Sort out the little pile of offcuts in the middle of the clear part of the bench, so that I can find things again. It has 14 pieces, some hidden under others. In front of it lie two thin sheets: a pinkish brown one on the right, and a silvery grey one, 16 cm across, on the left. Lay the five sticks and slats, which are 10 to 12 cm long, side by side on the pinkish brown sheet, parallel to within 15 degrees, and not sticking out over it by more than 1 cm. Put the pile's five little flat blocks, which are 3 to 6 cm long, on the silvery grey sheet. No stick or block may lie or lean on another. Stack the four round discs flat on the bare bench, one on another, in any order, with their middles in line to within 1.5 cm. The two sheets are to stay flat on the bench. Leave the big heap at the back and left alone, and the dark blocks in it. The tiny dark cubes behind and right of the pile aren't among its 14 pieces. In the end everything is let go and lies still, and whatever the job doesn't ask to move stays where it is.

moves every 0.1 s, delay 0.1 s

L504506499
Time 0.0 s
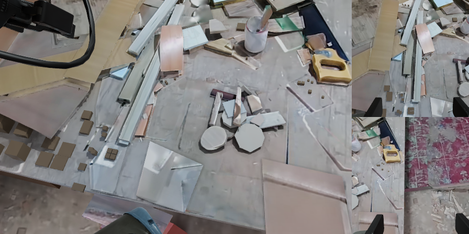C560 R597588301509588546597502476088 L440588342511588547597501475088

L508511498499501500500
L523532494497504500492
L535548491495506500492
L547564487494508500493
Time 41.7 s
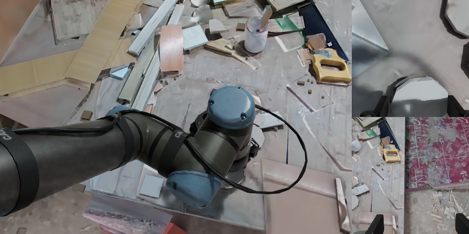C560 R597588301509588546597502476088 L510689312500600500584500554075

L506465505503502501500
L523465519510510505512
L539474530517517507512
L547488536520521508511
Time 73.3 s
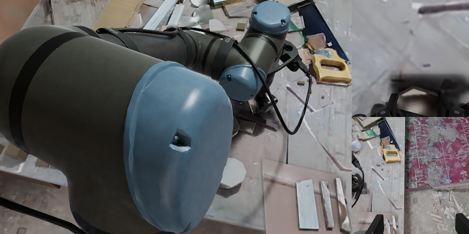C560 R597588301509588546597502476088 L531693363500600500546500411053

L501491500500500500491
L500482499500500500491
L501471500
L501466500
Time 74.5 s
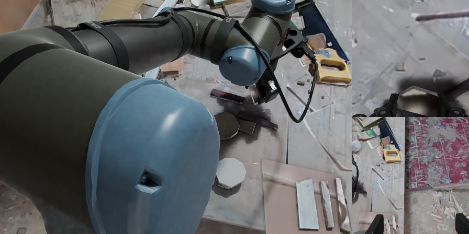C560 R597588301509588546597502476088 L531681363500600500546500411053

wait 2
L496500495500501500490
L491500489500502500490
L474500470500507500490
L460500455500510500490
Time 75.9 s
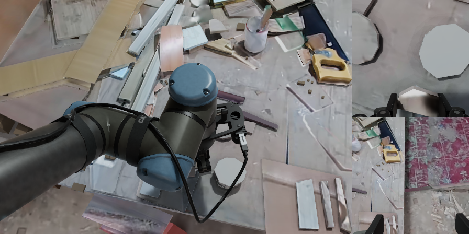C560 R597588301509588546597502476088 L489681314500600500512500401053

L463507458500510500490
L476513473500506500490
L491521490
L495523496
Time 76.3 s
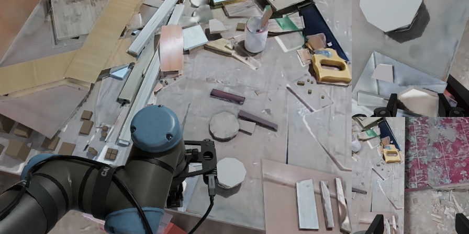C560 R597588301509588546597502476088 L479684303500600500503500400053

L499522500
L499518499
L500511499
L500507500
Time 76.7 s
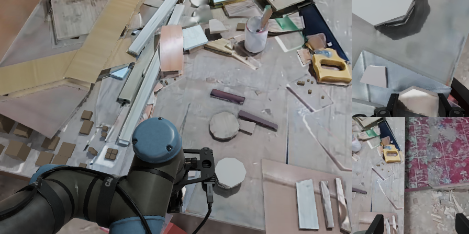C560 R597588301509588546597502476088 L478691302500600500503500400053

L500503500500501500514
L500502500500501500507
L500500499500501500507
hold
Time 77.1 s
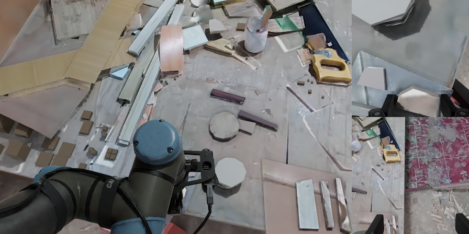C560 R597588301509588546597502476088 L478692302500600500502500400062

hold
hold
hold
L500496500
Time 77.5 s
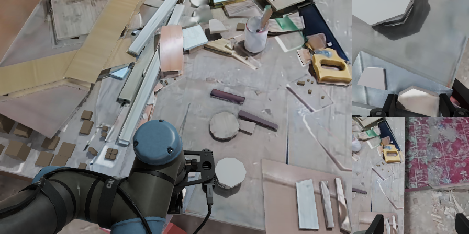C560 R597588301509588546597502476088 L478692302500600500502500400060

L500491500
L501474504
L502460507
L512456528500504500486
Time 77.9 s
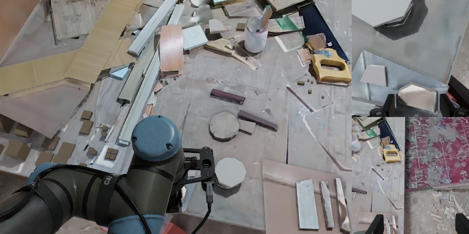C560 R597588301509588546597502476088 L478687302500600499502499400060

L520463546500508500486
L529480567500512500477
L531491573500513500490
L533499578500513500491
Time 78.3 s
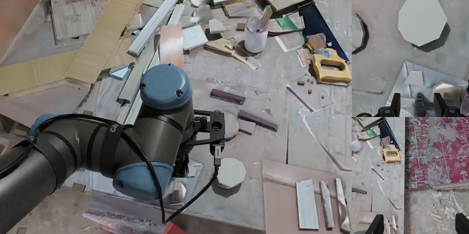C560 R597588301509588546597502476088 L487675323500600500489500401037

L533499577500513500500
L533500578500513500500
L534501577500513500500
L532501574500513500500
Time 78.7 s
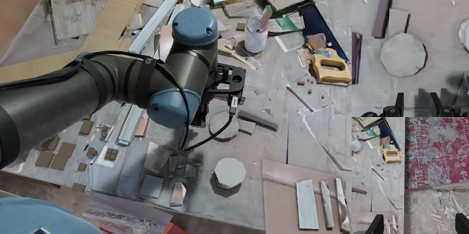C560 R597588301509588546597502476088 L497675348500600500475500403037

L531501571500512500500
L522501550500509500500
L514501532500505500500
L505500510
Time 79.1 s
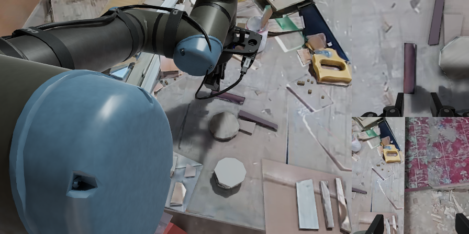C560 R597588301509588546597502476088 L507675370500600500462500407037

L502500506
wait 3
L503502499
L506504497
L513515495
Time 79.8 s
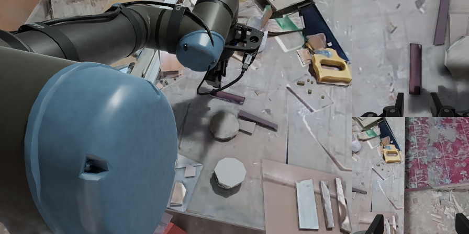C560 R597588301509588546597502476088 L509675372500600500461500408037

L516526493
L512536494
L506538496
L501531499
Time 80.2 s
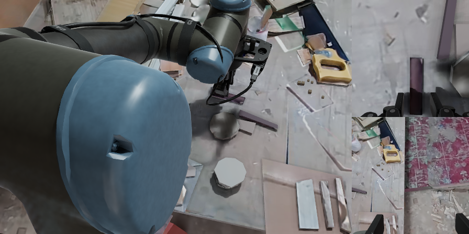C560 R597588301509588546597502476088 L513684370500600500461500408037

L501524499
L500512500
L500508499
L500503499500500500492
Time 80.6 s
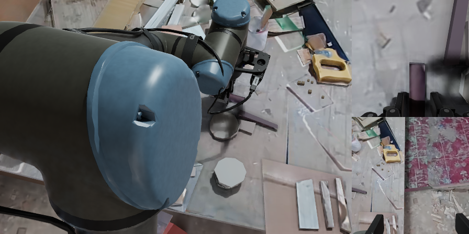C560 R597588301509588546597502476088 L513692370500600500461500408037

L500502499500500500493
L500500500500500500474
L500500500500500500481
L500500500500500500482
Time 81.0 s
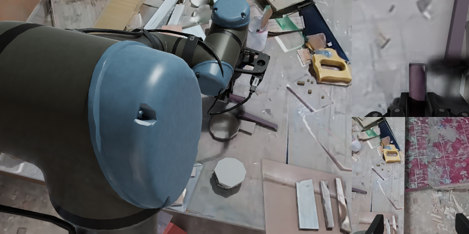C560 R597588301509588546597502476088 L513693370500600500461500408019

L500499500500500500491
L500491500500500500491
L500482500500500500491
L500471501
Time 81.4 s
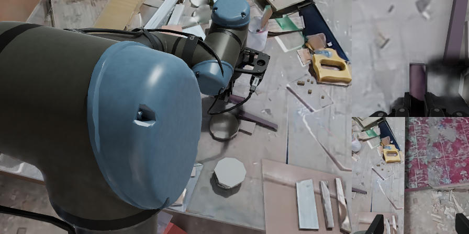C560 R597588301509588546597502476088 L513691370500600500461499408020

L500466501
L500472501
L500481501
L500492501
